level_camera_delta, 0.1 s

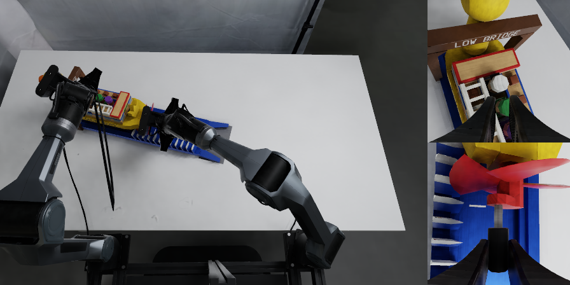R -144 766 379, -33 85 40, 22 -35 91, 16. L -360 648 418, -33 77 55, 54 -32 78, 12. Camera 851, 2 92 38, 100 -2 0

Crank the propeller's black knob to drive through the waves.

R499482518505501502484 L500500500500500500501
